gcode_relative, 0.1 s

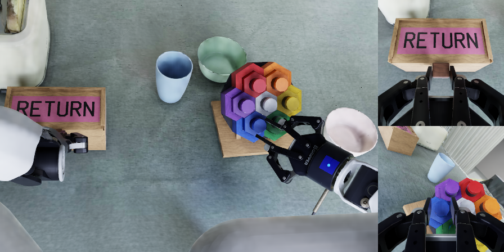R 425 -120 111, 74 60 -30, 64 -51 57, 33. L 437 281 91, 65 -2 -76, -3 -100 1, 33. Camera -24 178 845, 53 -17 -83, -11 -99 13

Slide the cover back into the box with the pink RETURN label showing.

T1 G91 G1 X-12.9 Y0.5 Z0.1 A0.0 B0.0 C0.0 S32.2
T2 G91 G1 X-0.4 Y-0.7 Z9.5 A0.0 B0.0 C0.0 S41.2
